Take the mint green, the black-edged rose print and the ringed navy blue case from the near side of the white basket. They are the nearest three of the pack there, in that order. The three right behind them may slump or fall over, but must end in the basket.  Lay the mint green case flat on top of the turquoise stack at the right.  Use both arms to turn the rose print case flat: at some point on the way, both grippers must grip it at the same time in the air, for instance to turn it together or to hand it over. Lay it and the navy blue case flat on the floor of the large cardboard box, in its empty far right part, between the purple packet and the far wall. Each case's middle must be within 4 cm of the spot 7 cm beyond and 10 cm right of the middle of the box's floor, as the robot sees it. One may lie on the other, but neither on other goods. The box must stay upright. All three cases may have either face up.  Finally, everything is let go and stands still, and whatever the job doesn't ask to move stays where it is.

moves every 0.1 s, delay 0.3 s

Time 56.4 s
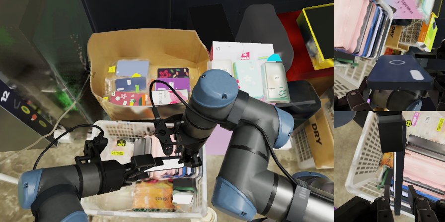C566 R512677294482597483467510594027 L496675287577558527552419527076

R499503499
R499503500
R499503499
R499504499
R499503499
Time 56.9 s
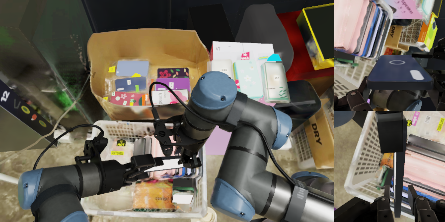C566 R512678294482597483467510594027 L496675287577558527552419527076

R499502500
R500502500500500500474
R500502500500500500474
R500501500500500500475
R499500500500500500491
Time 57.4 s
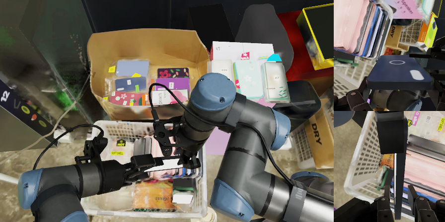C566 R511679293482597483467510594026 L496675287577558527552419527076

R499500500500500500492
R499500500500500500492
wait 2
L499499500500500500514
L498498499500500500512
L498498499500500500512
L499499500500500501507
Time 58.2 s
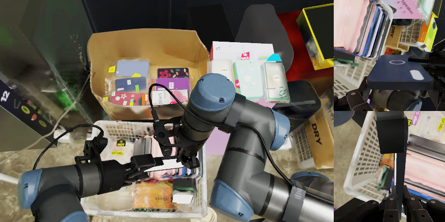C566 R511679293482597483467510594009 L496675287577558527552419527076

hold
hold
hold
hold
R499500505501500499492
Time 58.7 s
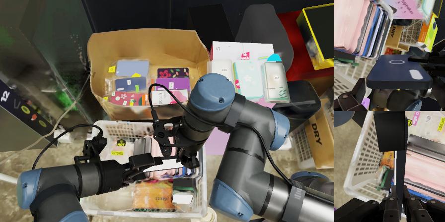C566 R511679293482597483467510594009 L496675287576559527552419528087

R493500521504502497492
R487500544507505494492
R481501569511508491492
R478504589514510489492
R478508606516511487492
R481513618517512486492
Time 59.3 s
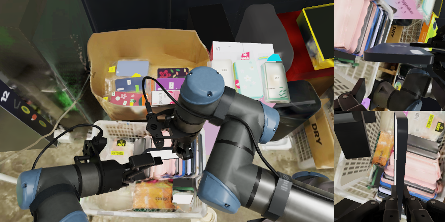C566 R508679303486599490471506596009 L495675287576559527553419527087

R487517625518513484492
R494522626519513483492
R501525622518512483492
R508527614516511484492
R512527601514509486492
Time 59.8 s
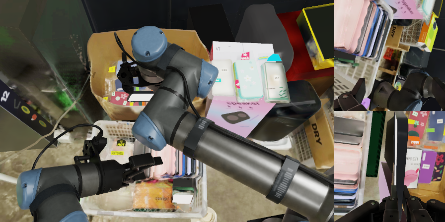C566 R497684354507598518488483598009 L495675287576559527553419527087

R514525583512508488492
R513521562509505490492
R510513538505504494492
R506507517502501497492
R502502504
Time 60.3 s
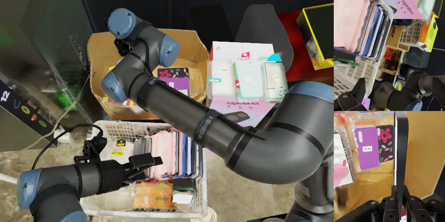C566 R498695401532587538496461592009 L495675287576559527553419527087

hold
hold
hold
R502508503
R504528511
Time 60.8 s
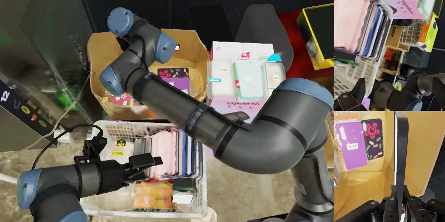C566 R500697408536584541497458590009 L495675287576559527553419527087

R509556521
R516580528
R524592529
R529595526
R531589521
R529573514
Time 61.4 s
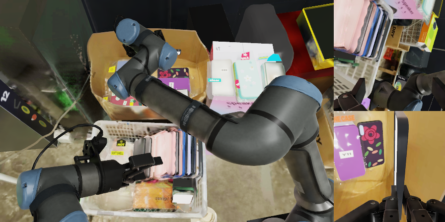C566 R503718416536584541497457590009 L495675287576559527553419527087

R521548508
R510522503
R503507501
hold
hold
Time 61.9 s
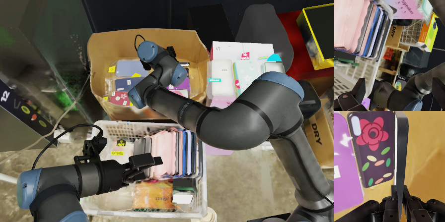C566 R514750424536584541497457590009 L495675287576559527553419527087

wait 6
R500504502
R500509504
R500512506
R500511507
R500507505501501500518
R499503502501501500518
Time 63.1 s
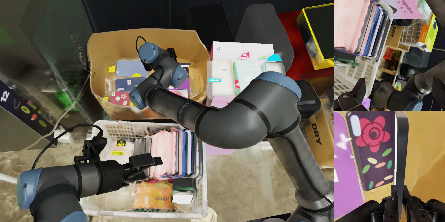C566 R515753424536584541496458591009 L495675287576559527553419527087

R499503497497500500518
R498506492493500500506
R499509490489500500500
R500509490489500500500
R500506493491500500500
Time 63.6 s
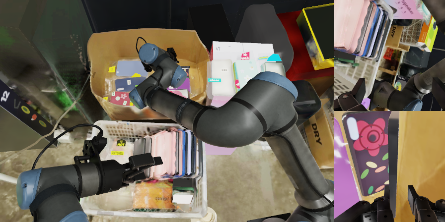C566 R514756425537585539497459591027 L495675287576559527553419527087

R500506494492500500500
R500507495493500500500
R500507496494500501500
R500506496495500500500
R500505497495500500500
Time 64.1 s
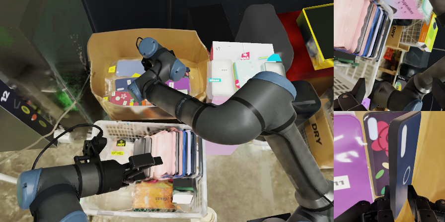C566 R515760421537589526497474596026 L495675287576559527553419527087

R499504498496500500500
R499503499
R500503498
R500497497
R500490497
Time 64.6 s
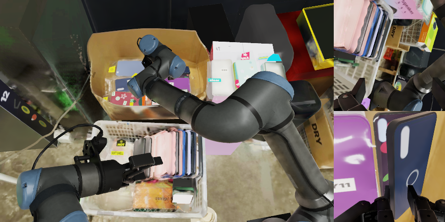C566 R515763420537591519497481598026 L495675287576559527553419527087

R499483498
R498482497
R498487498
R498492499
R499497500
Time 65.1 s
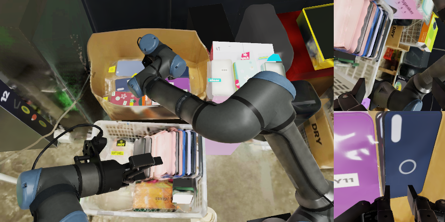C566 R515761419537591518497482598026 L495675287576559527553419527087

R499497500
R499497501
R499497501
R499496501
R499497500
R499497500
R499497500
R499497500
R499498500
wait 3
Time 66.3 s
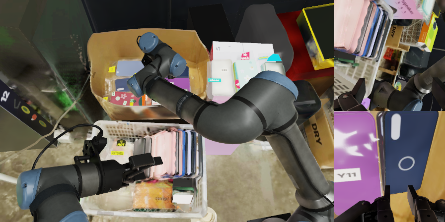C566 R515758418537591518497481598026 L495675287576559527553419527087

hold
R499491499500500502500
R496469495500499507500
R493440489501498514500
R492414482501497520500
R492400475502497523500
R495396469502495524500
R498404466503495522500
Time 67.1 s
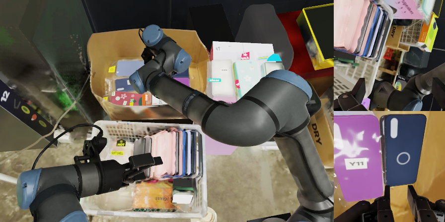C566 R513744415526595519498481598026 L495675287576559527553419527087

R500421470503494518500
R501450479502496511500
R501478491501498505500
R501496498
hold
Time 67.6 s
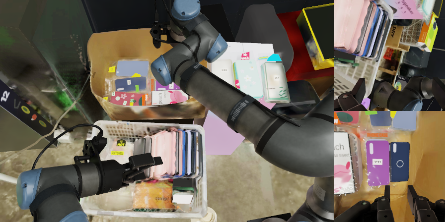C566 R511702402492597522497478597026 L495675287576559527553419527087

hold
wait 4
R500495500500500500540
R500489500500500500540
R500483500500500500540
R500481500500500500540
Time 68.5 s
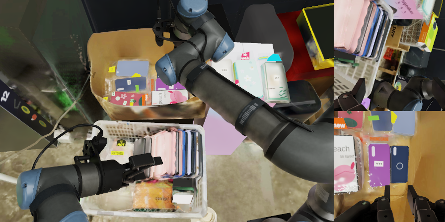C566 R511699400489597522497477597026 L495675287576559527553419527087

R500487500500500500534
R500494500500500500520
R500498500500500500507
R500498500
hold
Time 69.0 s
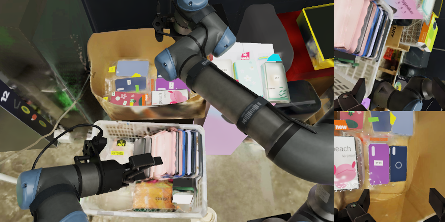C566 R511693400489597522497478597084 L495675287576559527553419527087

hold
hold
hold
hold
hold
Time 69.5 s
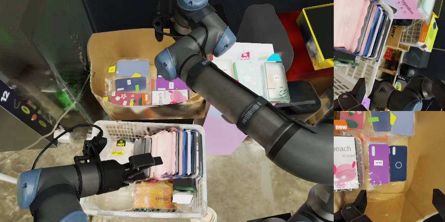C566 R511693400489597522497478597088 L495675287576559527553419527087

hold
hold
hold
hold
hold
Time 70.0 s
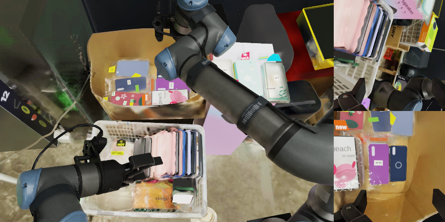C566 R511693400489597522497478597088 L495675287576559527553419527087

hold
hold
hold
hold
hold
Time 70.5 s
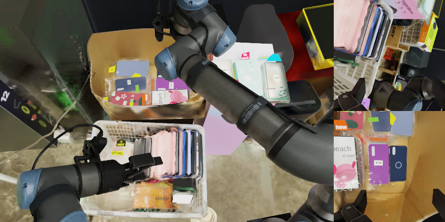C566 R511693400489597522497478597088 L495675287576559527553419527087

done
